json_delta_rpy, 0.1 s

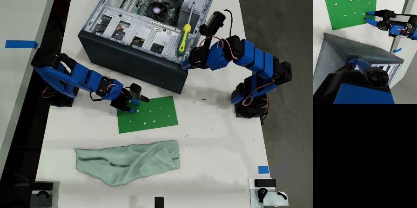R 35 -66 183, 8 64 -76, -15 76 63, 0. L -36 64 28, -8 -55 -83, -92 37 -16, 16. Camera -266 5 678, 34 -2 -94, 5 -100 4

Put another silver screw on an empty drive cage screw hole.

{"right": {"position": {"x": 0.0, "y": 0.0, "z": 0.5}}, "left": {"position": {"x": -0.4, "y": 0.3, "z": -0.1}, "grip": 0.15}}
